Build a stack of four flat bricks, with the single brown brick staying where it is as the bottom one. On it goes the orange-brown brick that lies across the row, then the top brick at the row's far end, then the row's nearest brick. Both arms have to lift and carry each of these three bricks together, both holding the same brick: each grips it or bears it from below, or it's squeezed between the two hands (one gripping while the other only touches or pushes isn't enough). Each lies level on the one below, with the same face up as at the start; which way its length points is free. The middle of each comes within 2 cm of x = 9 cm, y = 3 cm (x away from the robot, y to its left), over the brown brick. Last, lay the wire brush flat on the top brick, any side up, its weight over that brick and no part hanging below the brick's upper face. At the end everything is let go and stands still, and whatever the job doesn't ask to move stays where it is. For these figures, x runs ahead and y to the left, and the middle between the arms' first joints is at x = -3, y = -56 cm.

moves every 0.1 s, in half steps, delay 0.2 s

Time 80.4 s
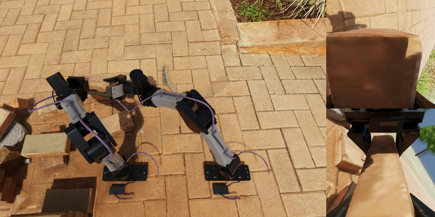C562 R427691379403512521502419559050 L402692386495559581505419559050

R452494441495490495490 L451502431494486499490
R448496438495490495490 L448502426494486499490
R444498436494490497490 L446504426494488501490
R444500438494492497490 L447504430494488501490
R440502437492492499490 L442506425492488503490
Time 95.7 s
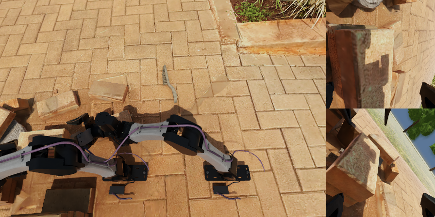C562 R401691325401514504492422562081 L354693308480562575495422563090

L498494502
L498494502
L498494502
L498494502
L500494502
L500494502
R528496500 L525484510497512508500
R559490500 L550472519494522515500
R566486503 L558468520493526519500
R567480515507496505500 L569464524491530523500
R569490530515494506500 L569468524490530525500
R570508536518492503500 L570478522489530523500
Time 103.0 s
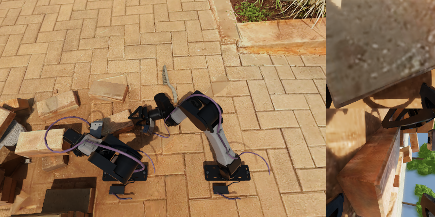C562 R457730352405528488472404498081 L422736333505586551600497496090

R489494507 L499498518
R489492507 L502496516
R489490505 L502496516504496499500
R489486505 L505496519505498497500
R487484504 L504494517506498497500
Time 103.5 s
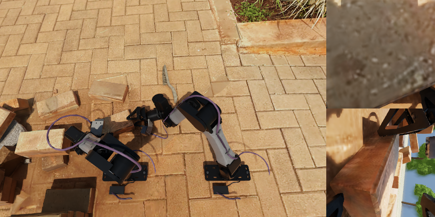C562 R455730352405527488473404498081 L422736336504585552600498495090

R487486504 L504494517506498497500
R487484504 L504494517506498497500
R487484504 L504494517506498497500
R487486504 L504494517506500497500
R487484504 L504494517506500497500
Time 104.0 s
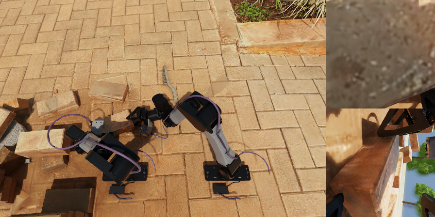C562 R455730352405528489472404499081 L422736336503586552600498496090

R487484504 L504494517506500497500
R487484504 L504494517506500497500
R487486504 L504494517506500497500
R485472494507498507500 L519484525514500488495
R480458483508494513500 L534474533521502477495
R476446481512492516500 L532464543527506478495
R473436480515490520500 L529454551533508480507
R471426480517490523500 L526446558537510481500
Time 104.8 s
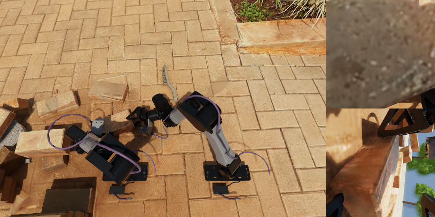C562 R455730352405528489472404499081 L422736336503586551600498496090

R469416479519488525500 L523436566543512484500
R468412481517488525500 L521430570545512484500
R466406483515488524500 L518424573545512484500
R465400489503488521500 L516418575545512482500
R463394493494488515500 L513412577544510478500
R462390497486486512500 L511406578544510476500
R462388499482486510500 L511404580544510476500
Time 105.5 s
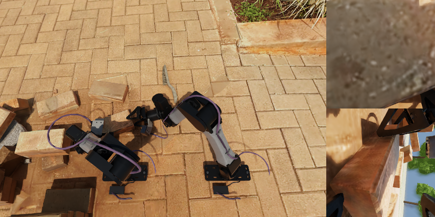C562 R455730352405529488471404503081 L422736336504586551600498496089

R462388501482486510500 L509404582544508476500
R461388503481488509500 L509406582542508476500
R463388503481488509500 L509408582542508476500
R463388505481488509500 L507412582542506476500
R465390505482488510500 L507416582542506478500
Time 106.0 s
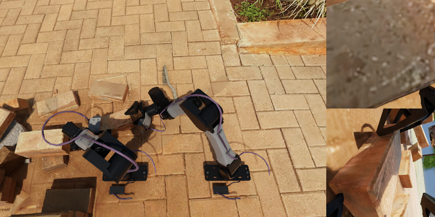C562 R453727355408534481462411524081 L421732337509587549600491498088

R465392503484486512500 L507420580539504479500
R468396500490486517500 L507426578539506481507
R468400500490484517500 L506430576539506483500
R468404498487484518500 L506434576537506483500
R468406498485484518500 L506434576536506485500
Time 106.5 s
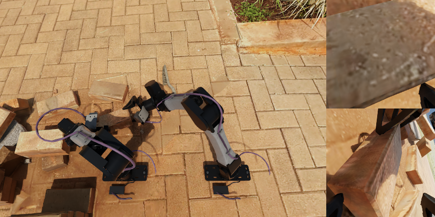C562 R452723359411539477455420540081 L421728340513586550599485501088

R469408494493484521500 L506438572536508487500
R471410490499484524500 L506442570538508489500
R472412486504484527500 L509444568538508489500
R472412486506484527500 L509446568538508489500
R472412486506484527500 L509446568538508491500
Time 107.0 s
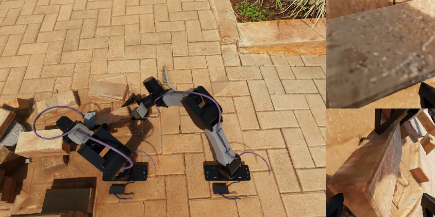C562 R452723360412540475453425546082 L420727341514586550598482502087

R472412486506484527500 L509446568538508491500
R472412486506484527500 L509446568538508489500
R474416484506484527500 L509446568538508491500
R474416484508484527500 L509446566538510491500
R474418484508484527500 L509446566538510491500
R483436492507490521500 L504438571542510492500
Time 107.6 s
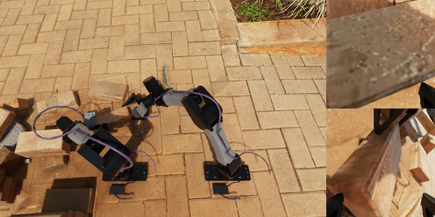C562 R451722361412540475453425547082 L420727341514586550598482502087

R492456501504496513500 L499428579545510494500
R503468506503500506500 L496422582549510497500
R514482514502504500500 L492414588553510497500
R520488515 L492416586553510497500
R526494516 L492416586553510497500
R528506504507500507500 L494416586551512497500
R531518496514496516500 L494416586551512497500
R534530487515492520500 L492416586553510497500
R533534482519490525500 L494416586553510497500
R524530487519492523500 L494416586553510497500
R522540489515494520500 L494416586551512497500
R515542494509496511500 L494416586551512497500
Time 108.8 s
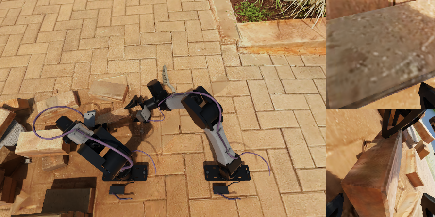C562 R454725358409531473460416538082 L420727341514586550598482502087

R509542495503498505500 L492416586553510497500
R499532494 L492416586553510497500
R489526490 L492416586553512497500
R495522493 L494416586553512497500
R489520492 L494416586553510497500
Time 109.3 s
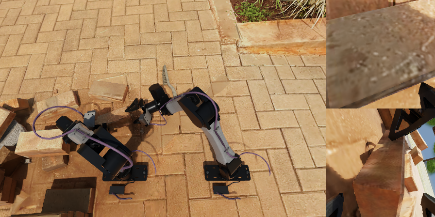C562 R453728356408526472465412533082 L420727341514586550598482502087

R490522497497504495500 L494416586553510497500
R490524501497506494500 L494416586553512497500
R496526501497506494500 L494416586553512497500
R496526501497506492500 L492416586553510499500
R496524501497506492500 L494416586551510497500
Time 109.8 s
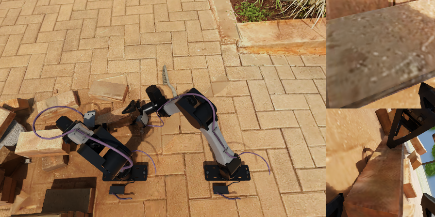C562 R449727354408525470466411532082 L420727341514586550598482502087

R494524501497506492500 L494416586553512497500
R496526499495506491500 L492416586553510497500
R502530502493508489500 L492416586553510497500
R505532505493508489500 L494416586553512497500
R509532507495510489500 L494416586553512497500
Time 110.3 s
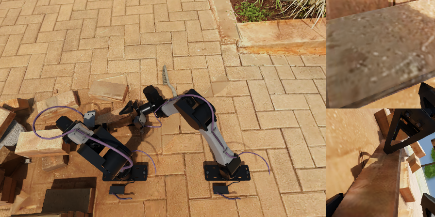C562 R447726352408524469466411531082 L420727341514586550598482502087

R509532507495508491500 L494416586553512497500
R509532507495508491500 L494416586553512499500
R509530507495508491500 L494416586553510497500
R509528505497508492500 L494416586553510497500
R510520503497506494500 L494416586553512497500
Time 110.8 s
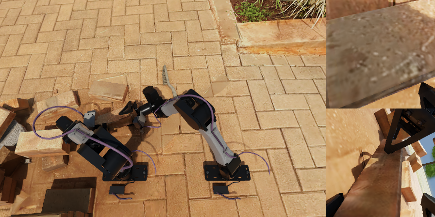C562 R447727353408525470465412532082 L420727341514586550598482502087

R510516501497504495500 L494416586553512497500
R508510501 L494416586553512497500
R504504501 L494416586553510499500
L494416586553512497500
L492416586553510497500
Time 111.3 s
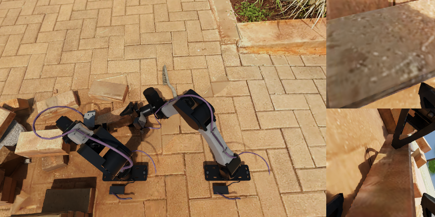C562 R447730353408527472464413534082 L420727341514586550598482502087

L492416586553510497500
R500500500500498502460 L494416586553510497500
R500498500497498504460 L494416586553512497500
R500494502493500509460 L494416586551512499500
R502496502486500512460 L494416586553510497500
R503490506481502522460 L492416586553510497500
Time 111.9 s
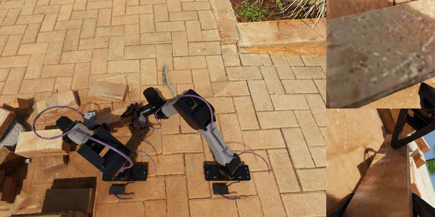C562 R447729353408526471465413534057 L420727341514586550598482502087

R503488510476502527460 L494416586553512497500
R502484512477504523490 L494416586553512499500
R502482514477504519460 L494416586551512499500
R502484512482504510460 L494416586551512497500
R502486512485504506460 L494418584551512499500
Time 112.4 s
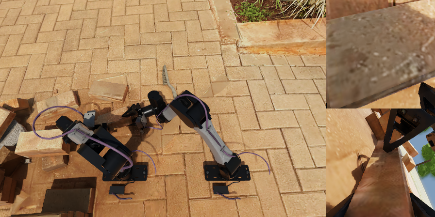C562 R447728353405509469477412542052 L420727341514585550598482502087

R502488512490504503460 L495420582551512499507
R505490511492502501490 L497422578549512499500
R505492511494502499490 L499424577547512497500
R505492511 L499424577547512497500
R505492511 L499424577547512497500
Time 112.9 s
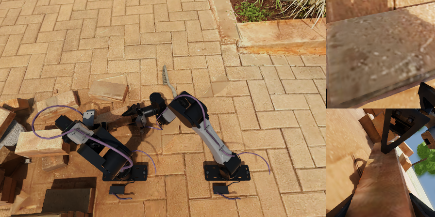C562 R447728354405506470480414546051 L420726342514584552598483502086

R505492509 L499424577547512497500
R505492511 L499446552533508499514
R505492511 L500468530518504499500
R505492511 L500470530518504499500
R504490513492502499490 L499484508508502499500
R504488515488502496490 L499498490498500500500
R502486516484502496490 L501482478498498502500
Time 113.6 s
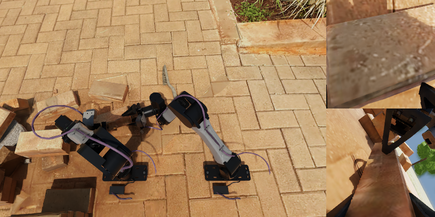C562 R447728354405506470480414546051 L420725343514584553598482502088

R501484518480502495490 L503466466500496502500
R501484518479500493490 L506452458499494504500
R499484518479502493490 L508448457499492504500
R499486518479502493490 L519454476501486510500
R499486520479502491490 L525458493501478518500
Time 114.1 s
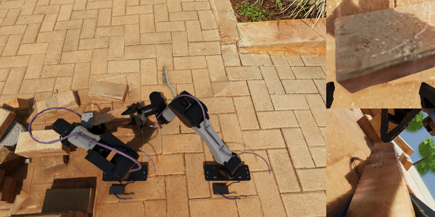C562 R446727354405506470478417552051 L420720337509584554599486505088

R499486520479502491490 L531472512503470523500
R499486520479502491490 L531488521501462518500
R499486520479502491490 L518496527501454518500
R499486520479502491490 L506490531505446523500
R499486520479502491490 L498488532506442527500
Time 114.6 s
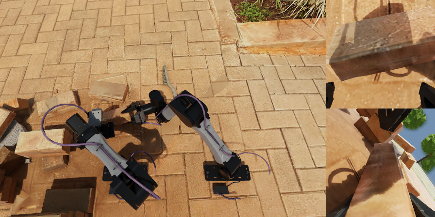C562 R446726356405506469476423559051 L429714340491582556599502511088

R499488520481502491490 L492482531510438530500
R499490518485502492490 L477480521511444524500
R499490518485502492490 L464482509528416490500
R497490518483502492490 L459484502542390459500
R497490520481502489490 L471486502558374435500
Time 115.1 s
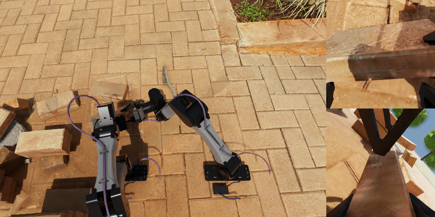C562 R446725357405506469474428565051 L434714345471580553594513533088

R497490520481502489490 L481488503563368424500
R497490520483502490490 L485490504566366418500
R497490520483502492490 L487490504568364417500
R498492516487502492490 L487490504569362415500
R500494514491502495490 L489490505569362415500
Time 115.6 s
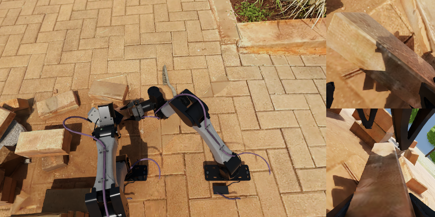C562 R445723359405506468472436571051 L432713345465578553542462583088

R501496510495502495490 L487498506551398439500
R501496510 L484504510534434462500
R501496510 L482508510519462482500
R501496510 L484512510511478493500
R501496508 L486510512508486497500
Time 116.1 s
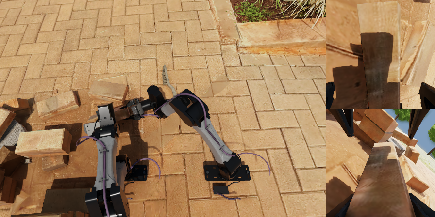C562 R445723360406507468471438573051 L431714346464577553477438575088

R501496506 L486510512506490499500
R501496506 L486504510504492501500
R501496506 L491498509504494501500
R501498504 L493496507504496501500
L493496505504496501500
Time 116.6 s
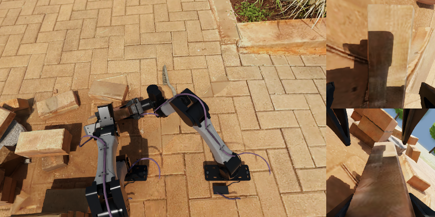C562 R445723360406508468470440574051 L430716347463576553474437573088

L494496503
L494496503
L496498501
hold
hold
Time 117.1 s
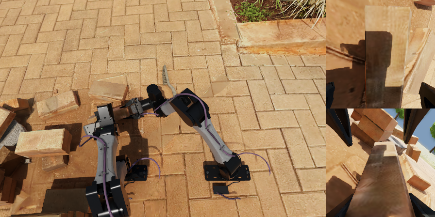C562 R445723360406508468470441574051 L429716348462576553473436572088

hold
hold
L490506513494502499493
L481512524488506498493
L477522533490508499500
L482514542500510500500
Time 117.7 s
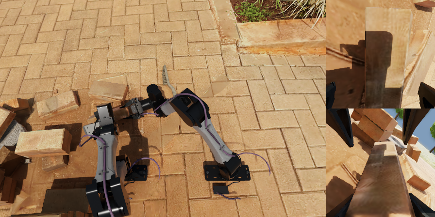C562 R445723360406508468470441574051 L427719348462578549470439574082

R504500499506500503490 L489512537506508503500
R505502493511498506490 L487520537504506503500
R508504489513496508490 L488526531502506500500
R506504489511496508490 L490516525504506501500
R505502491511496508490 L496508514504506501500
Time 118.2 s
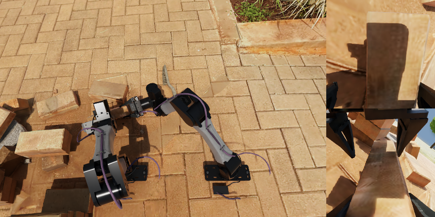C562 R444722362405509470470444578050 L424724353464580547471442576082

R505502491511496508490 L500508514504506503500
R507502491511496508490 L498510514502506502500
R507502491511496506490 L498512514500506502500
R505502491511496506490 L496512514500506502500
R505502493509496505490 L496510512500506500500
